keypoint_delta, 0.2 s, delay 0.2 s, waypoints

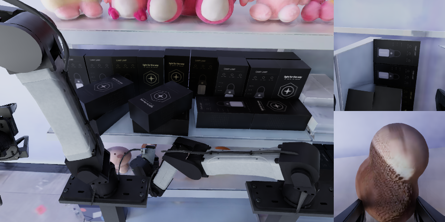R -87 770 695, -2 20 98, 100 7 0, 50. L -402 376 452, -12 21 97, -4 -98 21, 98. Camera 499, 0 59 80, 100 0 0

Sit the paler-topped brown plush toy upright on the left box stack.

R502499500505501499489501501 L500500500501496502498505498
